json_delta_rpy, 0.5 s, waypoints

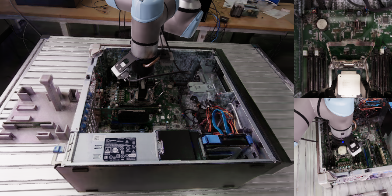R 373 -67 38, 0 0 -100, 100 -1 0, 46. Camera 813 -105 496, -67 10 -74, 6 100 8

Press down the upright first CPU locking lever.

{"arm": {"position": {"x": 6.0, "y": 6.0, "z": 43.3}, "rotation": {"roll": 0.1, "pitch": -0.1, "yaw": 21.5}, "grip": 0.39}}
